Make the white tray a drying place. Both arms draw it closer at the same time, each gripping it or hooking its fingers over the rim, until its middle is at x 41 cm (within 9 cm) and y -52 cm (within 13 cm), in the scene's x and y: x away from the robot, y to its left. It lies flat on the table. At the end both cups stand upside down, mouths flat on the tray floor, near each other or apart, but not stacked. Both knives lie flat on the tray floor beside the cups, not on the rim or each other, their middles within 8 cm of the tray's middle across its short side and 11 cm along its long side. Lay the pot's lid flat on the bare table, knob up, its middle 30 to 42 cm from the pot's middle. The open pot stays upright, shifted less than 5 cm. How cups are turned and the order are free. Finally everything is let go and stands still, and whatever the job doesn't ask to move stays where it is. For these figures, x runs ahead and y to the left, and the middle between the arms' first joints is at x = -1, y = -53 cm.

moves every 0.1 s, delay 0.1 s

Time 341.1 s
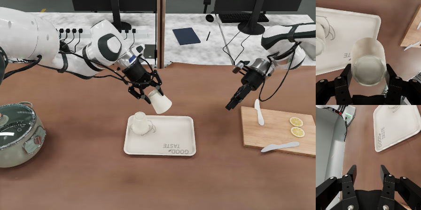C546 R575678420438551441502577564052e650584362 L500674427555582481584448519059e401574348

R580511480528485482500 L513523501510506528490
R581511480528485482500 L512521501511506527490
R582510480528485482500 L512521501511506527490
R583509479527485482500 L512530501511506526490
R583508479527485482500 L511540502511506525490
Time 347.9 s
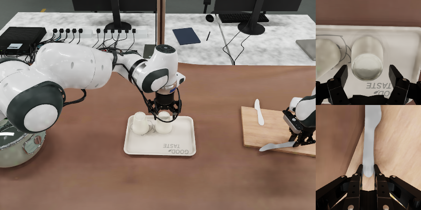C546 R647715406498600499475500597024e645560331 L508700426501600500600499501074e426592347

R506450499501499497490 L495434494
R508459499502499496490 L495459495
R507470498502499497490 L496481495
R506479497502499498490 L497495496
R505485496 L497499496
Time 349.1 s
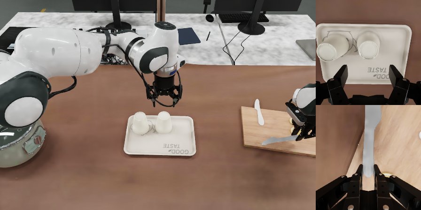C546 R646705406498600499475500597024e640557322 L507681425501600500600499501074e422585344

R505487496 L499498498
R505488497 L500498499
R504491498 L501498500
R502496499 L501498500
L501498500
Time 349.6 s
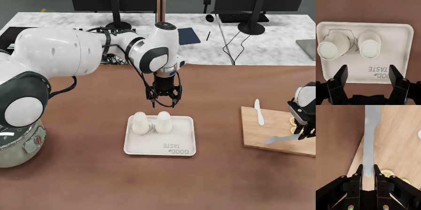C546 R647702405500600500474500597024e638556319 L506681425500600499600500502074e422585344

L501497500
R501502501 L500498501
R501502502 L500498501
R501501502 L500498501
R500501502 L500497501
R500501502 L500497501
R500501502 L500498501
R500501502 L500498501
R500501502 L500498501
R497489502 L487495503
R495476502 L473492505500498500500
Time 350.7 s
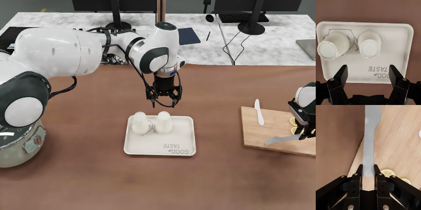C546 R647701405500600500475500597024e637556318 L506681425500600500600500502074e421584344

R472470504500501500490 L451488506500497500500
R451467505500502499490 L433484505500496500500
R428474506500504498490 L418481502500496499500
R415482505500505498490 L411479499500497498500
R411488505500506499490 L407480494500497498500
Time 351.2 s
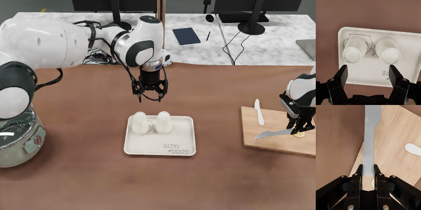C546 R633693406500600500476500597024e632555312 L489678430498600499600503509074e415578342

R412492505500507500490 L407481490500497497500
R414494507500507501490 L409482487501497497500
R414496509500507501490 L411483485501496497500
R413500511499507501490 L412484482501496497500
R412504512498507501490 L413484481501497497500
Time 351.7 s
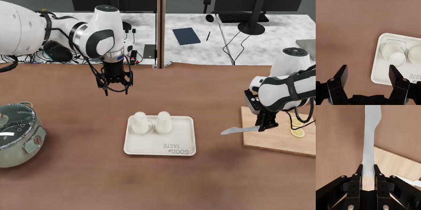C546 R600689406501600501482499598024e627556311 L455670431497600499599503516074e398564334

R411509514498506501490 L414484480502497497500
R410512515498506501490 L414484479502497497500
R409515516498506502490 L415484476502497497500
R408516516497506502490 L415485474502497497500
R408518516497506501490 L417485472503497497500
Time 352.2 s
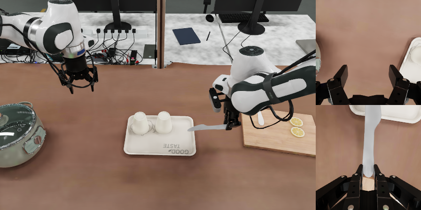C546 R568689406501600502488498599024e626559324 L422664427497600498597503524074e384556323

R408519517498507500490 L418485470503497497500
R418534517498506500490 L419485467503497497500
R427549517499506500490 L421485465502497497500
R450560516499504499490 L422485462502498498500
R468565514499504498490 L423485459502498498500
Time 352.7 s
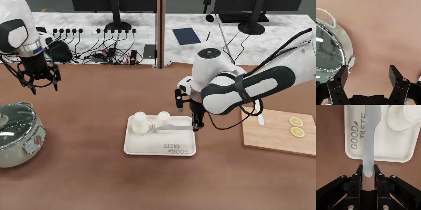C546 R537695407499600500493500600024e621569343 L389659420498600498595502531074e372552308

R481560514500503499490 L425486457502498498500
R486553514 L427486455502498497500
R490537513 L430495454502498497500
R492525511503502499490 L433504454502498497500
R494516510503501499490 L454529464502499498500
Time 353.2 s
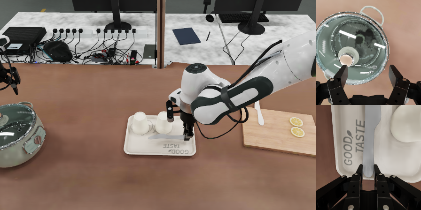C546 R532711408499600497495503600024e615579355 L358654407498600498593503538074e364552293

R495512509504501499490 L474550474
R496512509503501499490 L493553486502502498500
R497513508503501498490 L502549494502503499500
R497513508503501498490 L503537499502503499500
R497513507503501498490 L501528502502503500500
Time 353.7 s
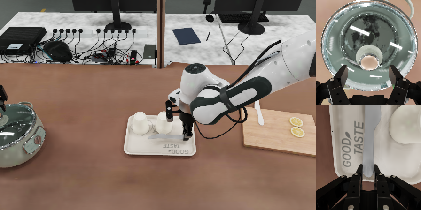C546 R531711409499600497495503600024e615580355 L349668398499600498592501540074e363553290

R497513507503501498490 L500518502502503499500
R498514507503501498490 L499511502502502499500
R498514507503501498490 L499507502502502499500
R498514507503501498490 L500505501502502499500
R498514507503501498490 L500504502503502499500
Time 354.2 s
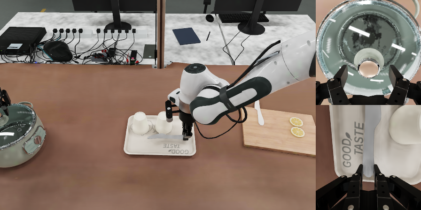C546 R531711409499600497495503600024e615580355 L349673398499600498592502540074e364552293

R498514507503501498490 L500504502503502499500
R497513506 L500504501502502499500
R496510505 L500505501502502499500
R497506504 L500505501502502499500
R498502503 L500505501502502499500
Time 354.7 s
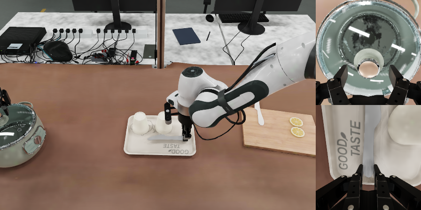C546 R530714410501600499495501600024e613581356 L349673399499600498592502540074e364552293

R500498502 L500505501502502499500
R501497501 L500505501502502499500
R501496500 L500504500
R502497499 L500503499
R502497499
